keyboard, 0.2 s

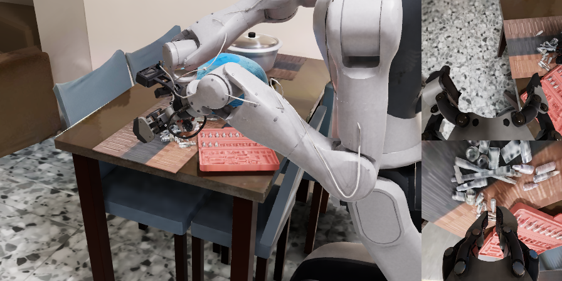R -78 689 1265, -1 100 0, 87 1 49, 13. L -139 529 1001, -68 59 42, 52 0 85, 121. Camera 729, 0 50 87, 100 -1 0

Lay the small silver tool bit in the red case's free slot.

R> d1 f4 x1
